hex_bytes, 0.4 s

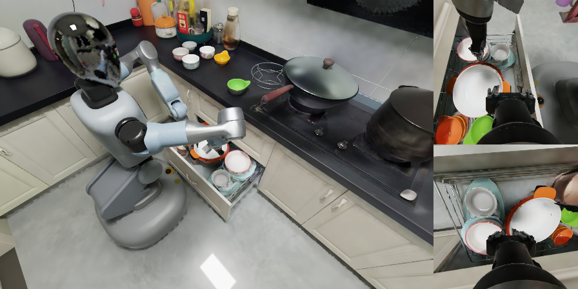R 37 1074 739, 15 95 26, -64 -11 76, 20. L -144 1042 754, 24 92 -29, -76 0 -65, 66. Camera 1334, 1 79 61, 100 -1 0

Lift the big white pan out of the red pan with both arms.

7FB7F68A67FF7E47F8CE874C7B48D489D7E88395D0
